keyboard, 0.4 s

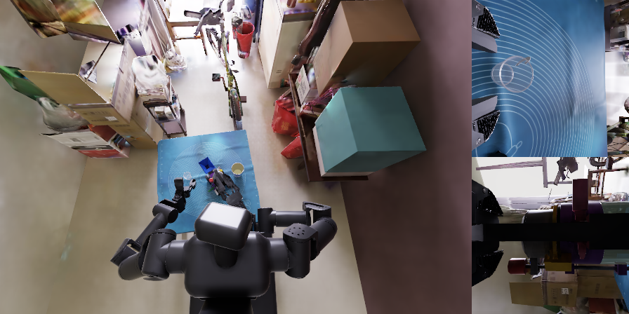R -91 1008 263, -56 0 83, -83 1 -56, 16. L -336 1291 318, -4 70 71, 100 0 6, 55. Camera 1341, -1 94 35, 100 1 0

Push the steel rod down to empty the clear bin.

R> a1 x16
